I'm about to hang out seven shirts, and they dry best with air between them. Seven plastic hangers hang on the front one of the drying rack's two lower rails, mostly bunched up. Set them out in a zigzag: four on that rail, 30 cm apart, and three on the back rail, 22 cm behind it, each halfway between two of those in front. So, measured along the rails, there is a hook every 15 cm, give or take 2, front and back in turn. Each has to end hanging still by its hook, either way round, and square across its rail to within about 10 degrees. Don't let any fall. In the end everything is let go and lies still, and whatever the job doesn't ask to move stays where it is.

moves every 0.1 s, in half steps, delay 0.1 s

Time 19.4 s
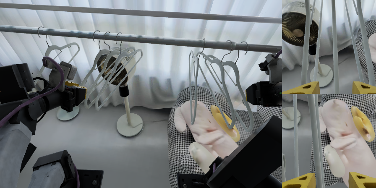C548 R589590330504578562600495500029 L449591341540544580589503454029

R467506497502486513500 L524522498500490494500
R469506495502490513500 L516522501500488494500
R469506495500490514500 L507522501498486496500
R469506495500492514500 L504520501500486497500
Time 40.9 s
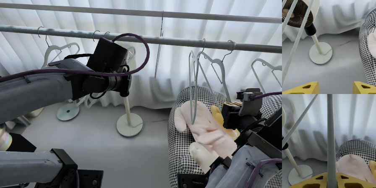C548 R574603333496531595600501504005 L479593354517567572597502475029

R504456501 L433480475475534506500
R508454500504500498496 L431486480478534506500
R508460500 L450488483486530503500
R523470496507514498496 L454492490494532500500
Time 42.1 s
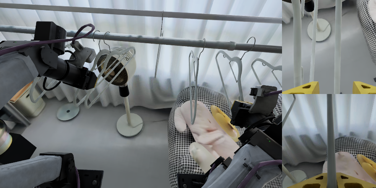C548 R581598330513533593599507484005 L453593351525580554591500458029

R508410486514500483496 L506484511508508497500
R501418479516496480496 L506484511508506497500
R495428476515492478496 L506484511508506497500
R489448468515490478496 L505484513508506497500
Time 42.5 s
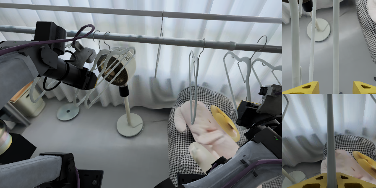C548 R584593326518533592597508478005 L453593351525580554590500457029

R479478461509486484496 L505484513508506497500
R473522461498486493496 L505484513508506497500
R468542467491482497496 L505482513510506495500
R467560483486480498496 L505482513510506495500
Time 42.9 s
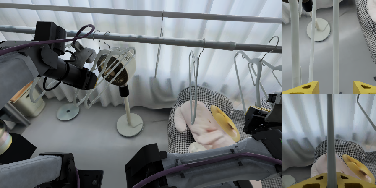C548 R585594318523532592597502475005 L453593351526580554590500457029

R470568491482482499496 L505484513508506497500
R476546499489486495496 L505484513508504497500
R486550520491490497496 L505484513508504497500
R499552542494494497496 L505484513508504497500
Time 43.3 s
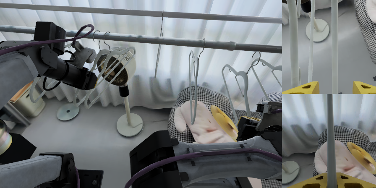C548 R582603317517539590598501481005 L453593351526580553590499456029

R507538539 L505484513508504497500
R527516550504510496496 L505484513508504497500
R544496564510516493496 L505484513508504497500
R538494577511512491496 L502484513510502498500
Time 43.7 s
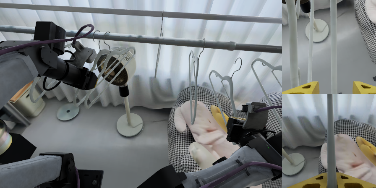C548 R579612325509543590599502489005 L453593351527580554590499456029

R545488583515516492496 L502488510507502498500
R554478589522520488496 L499492507
R557466594531520485496 L499494504
R554456600536516482496 L499496504
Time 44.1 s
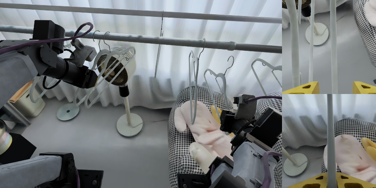C548 R580619337508545589599507488005 L454592352528578555589499455029

R556442604545516479496 L500496503
R553430607549514477496 L500498503
R546418582547512476496
R547406588549510474496 L500498503
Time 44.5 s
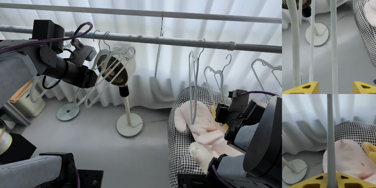C548 R583624349511541591599508485005 L454591352528578555589499455029

R545406595552510474496
R539426608547506479496
R534426604546506483496
R536410596548508482496
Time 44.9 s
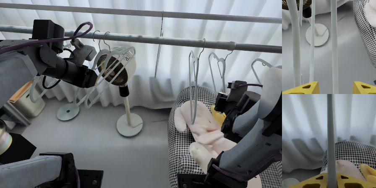C548 R587621363514528595599504484005 L454591352529578556589500455029

R534402587546508483496
R527420559536506488496
R521434542531506491496
R518442531525506494496
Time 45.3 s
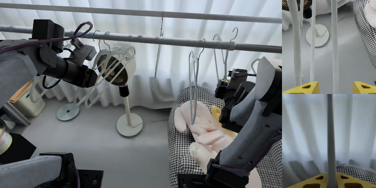C548 R589612373516513598599502484005 L454591353529578556589500455029

R515442533524504492496
R515442531522504494496
R514448526521504492496
R512462519515504495496
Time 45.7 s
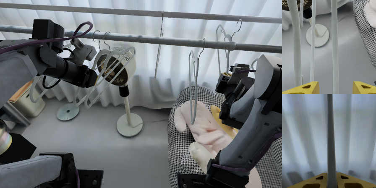C548 R591606377517505599599501483005 L454591353529578556589500455029

R510466512515504495496
R510464510515504495496
R509460511515504495496
R510458512515502495496
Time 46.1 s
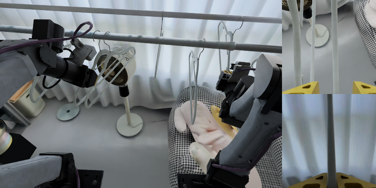C548 R591605378517503599599502483005 L454591353529578556589500455029

R510456512517502494496
R510458510514502494496
R509464508514502494496
R507466507511502494496
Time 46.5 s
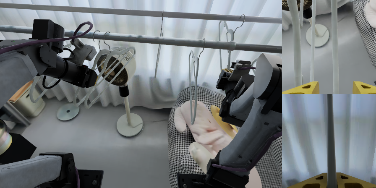C548 R591604379517501599599502483005 L454591353529578556589500455029

R507466507511502494496
R509466505511502494496
R507466507511502494496
R507466507511502494496
R507466507511502494496
R507466507511502494496
R507466507511502494496
R507468504511502494496
R506474503510502495496
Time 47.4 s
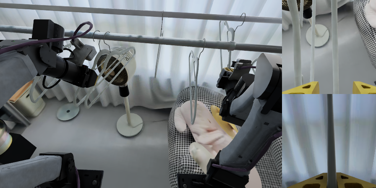C548 R591602380517499599599501483005 L454591353529578556589500455029

R504482498507502496496
R504486498506502497496
R504488498
R504490498
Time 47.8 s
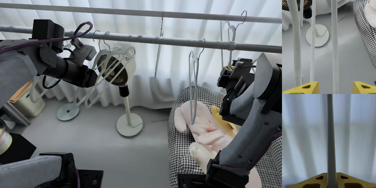C548 R591601380517497598599501483005 L454591353529578556589500455029

R504490498
R504490498
R504490498
R504492498
R504492498
R503492500
R503494500
R503494500
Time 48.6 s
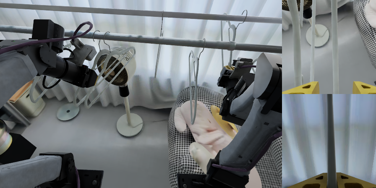C548 R591600380517497598598501483005 L454591353529578556589500455029

R503494500
R503494500
R504494507 L503504503500498500500
R506494514 L504510507500496500500
R508494527504502498496 L507520512500494500500
R510502536 L508526521501492501500
R508514544501500501496 L508530527501492501500
R509518546 L507530531501492501500
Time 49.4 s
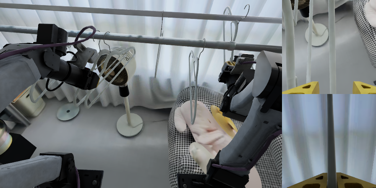C548 R593597384518492598598500482005 L455594353528578556589499455029

R508524541 L505532532501494501500
R505528535 L507532534501494501500
R504542525494502503496 L505526530
R502554518492502503496 L504518525
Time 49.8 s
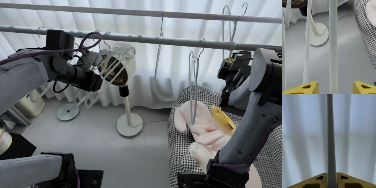C548 R594598390518491598598500482005 L456600356528579555590499456029

R500562511485502505496 L502508518504496501491
R502564510479500505496 L500504514504496501491
R500552503470500505496 L500504511501496501479
R499550499463500507496 L500504508501496501484
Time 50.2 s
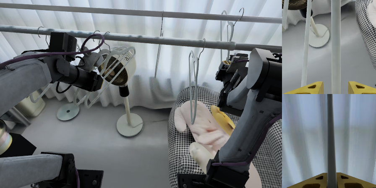C548 R595603392518496598598500482005 L456601358527578557590500457011

R495540487461500507496 L500502508500496503488
R492520479465500505496 L502502507499496501494
R492506476470500505496 L502496507499496501494
R492504476473498505496 L503490506499498501495
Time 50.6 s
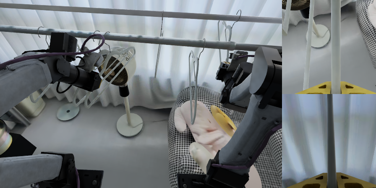C548 R594603391518508598598501482005 L456601358527578557590500457006

R495514482477498504496 L504478507
R495518487484498502496 L506468505
R497520492489498500496 L513460507501494501495
R497520494492500500496 L519460506501490501495
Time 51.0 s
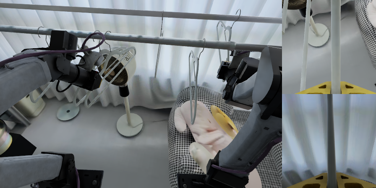C548 R593602389518515597598501482005 L457600357527578556590500456006

R497516494492500500496 L535470500501478501495
R497514494494498500496 L541476497501470501495
R500514494494498500496 L535480500503468500495
R500518494 L523478505506464500495
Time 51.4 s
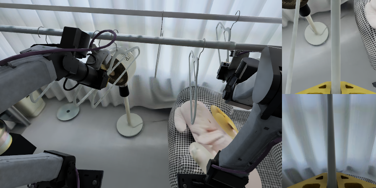C548 R593603389518516597598501482005 L466598355525580555591499460006

R497522494 L513478509507464498495
R498524496 L512478511508466500495
R500526494 L510478512508472500495
R500530494 L509478514508474500495
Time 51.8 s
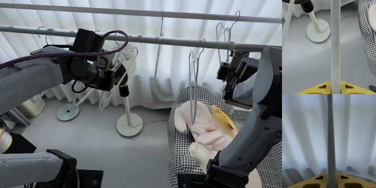C548 R593602389518516597598501482005 L469598354519580557595500469006

R498532496 L508480515507478501495
R500534494493500499496 L510480515507480501495
R498534493492500500496 L510482515507482501495
R498534493492500500496 L509482514506484500495
